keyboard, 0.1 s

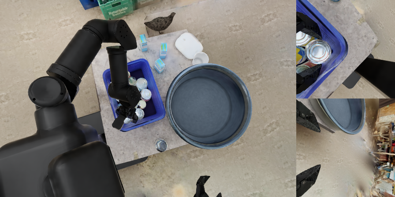R 363 908 -334, 68 59 42, 53 -1 -85, 95. L -130 1038 0, -16 94 -30, -88 0 47, 78. Camera 1113, 1 99 12, 100 -1 0

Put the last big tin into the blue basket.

L> d1 r12 s1 x1
